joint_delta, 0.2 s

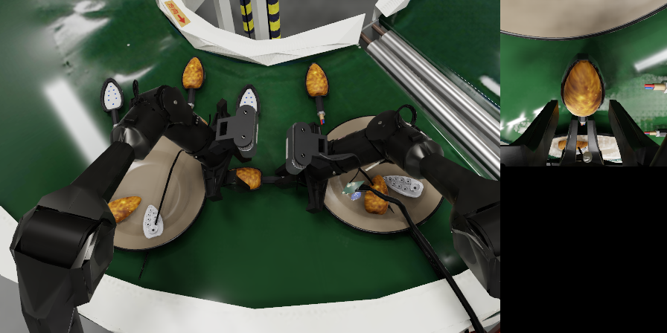R joints 24 129 -88 63 51 -107, 394 38 25, 1 77 -63, -100 2 0, 14. L joints -14 119 -92 -30 65 89, 396 98 43, -2 -47 -88, 100 0 -2, 53. Camera -12 -6 856, 46 10 -88, 4 -99 -10

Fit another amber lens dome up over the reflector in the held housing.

R500500500500500500486 L505489497504513491501
